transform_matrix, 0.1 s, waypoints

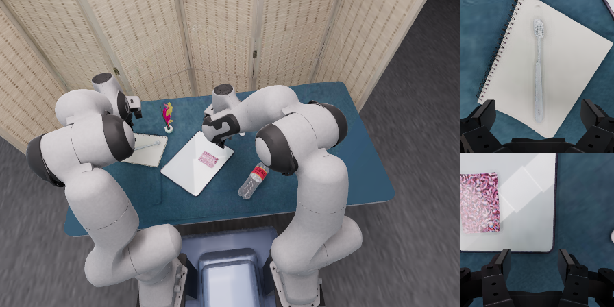R 527 -14 106, 0 0 -100, 78 -62 0, 48. L 577 408 142, 1 1 -100, -97 -26 -1, 85. Camera -166 -17 1122, 52 -1 -85, -5 -100 -2
right matrix: 0.623 0.782 0.003 0.527 0.782 -0.623 0.003 -0.014 0.004 0.000 -1.000 0.106; gripper: 0.048
left matrix: 0.256 -0.967 0.006 0.577 -0.967 -0.256 0.005 0.408 -0.003 -0.008 -1.000 0.142; gripper: 0.085

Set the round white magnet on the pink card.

right matrix: 0.603 0.798 -0.001 0.582 0.798 -0.603 -0.001 -0.049 -0.002 0.000 -1.000 0.098
left matrix: 0.256 -0.967 0.000 0.576 -0.967 -0.256 -0.002 0.408 0.002 0.001 -1.000 0.142
